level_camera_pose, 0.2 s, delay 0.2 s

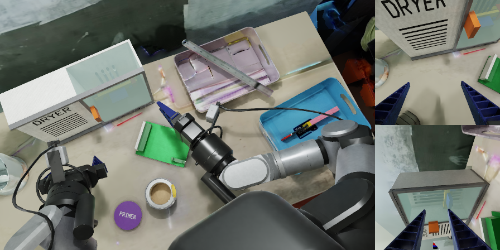R -73 827 264, -65 13 75, 8 99 -10, 42. L -294 822 106, -23 75 62, 96 6 27, 94. Camera 982, 0 97 25, 100 0 0
R482707316435513575508599490042 L426705276477575562596506527094

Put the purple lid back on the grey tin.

R498703316434515574509599488042 L435711268483586548598509519096
